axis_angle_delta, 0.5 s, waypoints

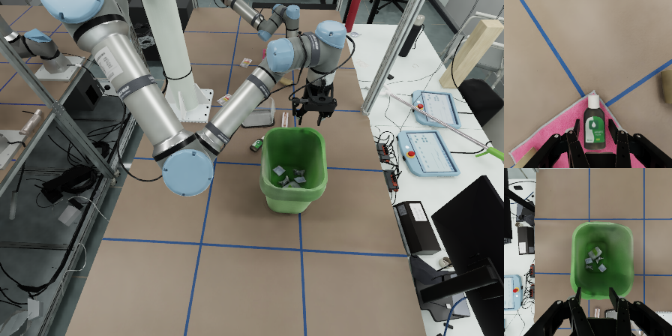R 584 -480 374, 0 -1 -100, -100 1 0, 61. L 592 401 25, 8 -6 -99, -55 -83 0, 61. Camera 425 -1125 1021, -4 57 -82, 100 5 -1

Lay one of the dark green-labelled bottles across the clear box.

right position: 0.0 0.0 0.0; gripper: 6.0
left position: 0.0 -0.2 -0.6; rotation: 0.00 0.01 1.00 0.5; gripper: 2.8
